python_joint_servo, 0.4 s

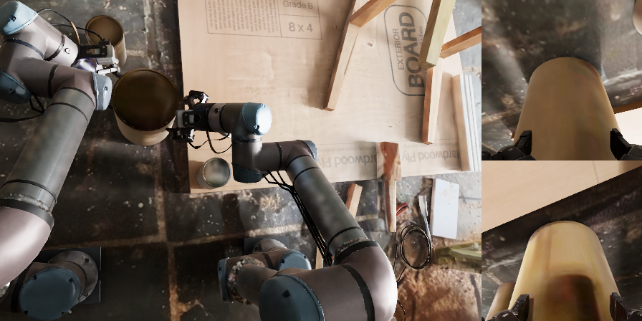R joints 95 -86 129 -151 -55 -58, 454 20 149, 22 60 -77, -94 35 1, 88. L joints 79 -74 105 -115 -129 102, 511 173 152, -21 -60 -77, 94 -34 1, 88. Camera 185 97 1118, 14 -27 -95, -3 -96 27
right.servo_j([1.655, -1.505, 2.253, -2.644, -0.962, -1.018])
right.gripper.move(0.088)
left.servo_j([1.377, -1.285, 1.840, -2.007, -2.245, 1.779])
left.gripper.move(0.088)

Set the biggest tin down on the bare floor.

right.servo_j([1.610, -1.556, 2.270, -2.584, -0.943, -1.072])
left.servo_j([1.410, -1.281, 1.803, -1.944, -2.246, 1.823])
